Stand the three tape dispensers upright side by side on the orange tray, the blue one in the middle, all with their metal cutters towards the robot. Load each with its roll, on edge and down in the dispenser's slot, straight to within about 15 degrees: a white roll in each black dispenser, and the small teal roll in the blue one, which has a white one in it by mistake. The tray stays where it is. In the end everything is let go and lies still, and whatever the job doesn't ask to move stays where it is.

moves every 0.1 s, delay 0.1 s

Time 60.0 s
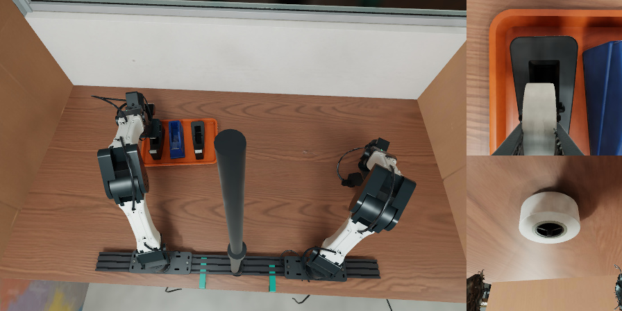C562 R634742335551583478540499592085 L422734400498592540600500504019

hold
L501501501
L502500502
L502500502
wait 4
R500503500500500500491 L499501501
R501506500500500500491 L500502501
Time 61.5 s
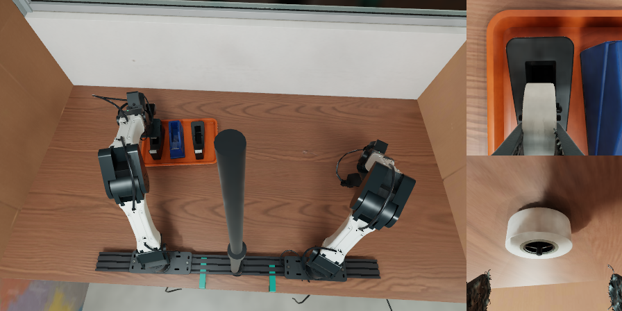C562 R635747337552583480540497592077 L423734400498592540600500504019

R499518494498500503500 L500508501
R500517495 L500511500
R499516494 L500511499
R498514493498500502500 L501515497
R499511494 L501518496
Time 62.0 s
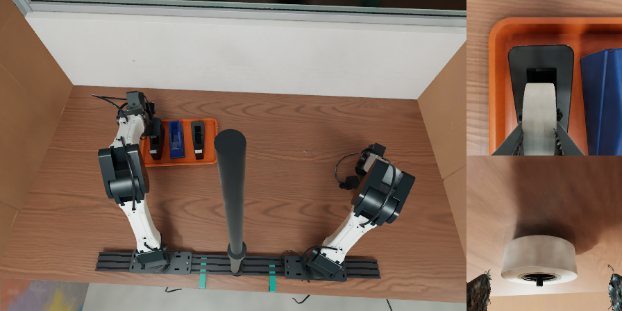C562 R635752337551583479540498591077 L423734401498591542600501504019

R499510494 L501521495497500499490
R498509493 L502523494497500499490
R498508493 L502524494496500499490
R499507494 L502525494496500498490
R499507494 L501522494496500499490
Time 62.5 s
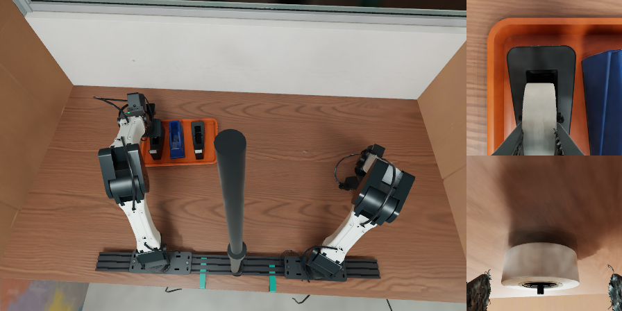C562 R635752336551583479540498591077 L423736402498590543600501504019

R499507494 L502520494496500499490
R498506495 L501518494496500499490
R499503497 L502517495496500499490
L501517494496500499490
L501516495496500499490
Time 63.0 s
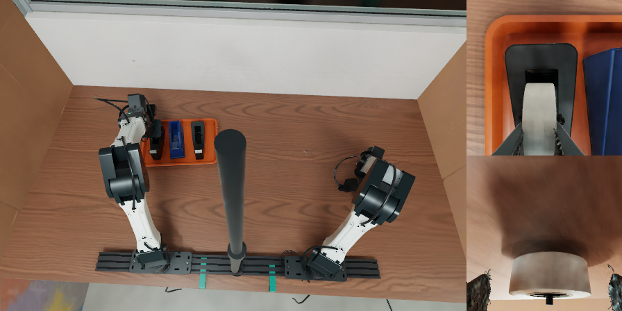C562 R635754335550584478540499591077 L423737401498591542600501504019

L501514495497500499490
L501508497
L501503499
hold
hold
